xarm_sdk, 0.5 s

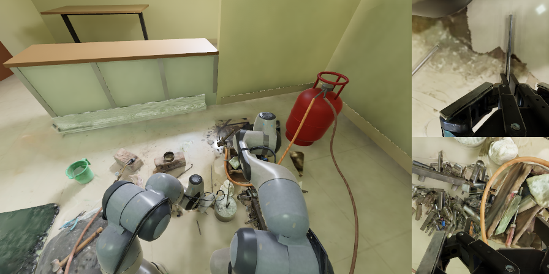R 440 -370 364, 4 -5 -100, 94 35 2, 88. L 360 -38 13, 0 0 -100, -71 71 0, 9. Camera -85 -66 1115, 70 -4 -71, -7 -100 -1
right.set_servo_cartesian([439.5, -370.1, 363.9, 178.9, 3.7, 110.4])
right.set_gripper_position(849)
left.set_servo_cartesian([359.8, -37.8, 13.4, 179.9, 0.0, -135.1])
left.set_gripper_position(84)

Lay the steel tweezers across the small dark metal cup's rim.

right.set_servo_cartesian([439.5, -370.1, 363.8, 179.0, 3.8, 110.4])
right.set_gripper_position(850)
left.set_servo_cartesian([395.1, -15.2, 50.2, 179.9, 0.0, -135.1])
left.set_gripper_position(0)
